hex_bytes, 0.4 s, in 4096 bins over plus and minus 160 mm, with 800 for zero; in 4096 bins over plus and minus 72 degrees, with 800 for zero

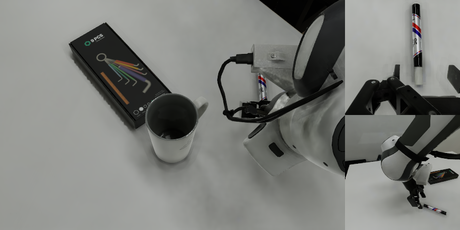R 188 540 289, 5 84 54, 100 -1 -7, 71. Camera 576, 0 89 45, 100 0 0

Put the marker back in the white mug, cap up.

7EB7FC82D8067F97FF74E
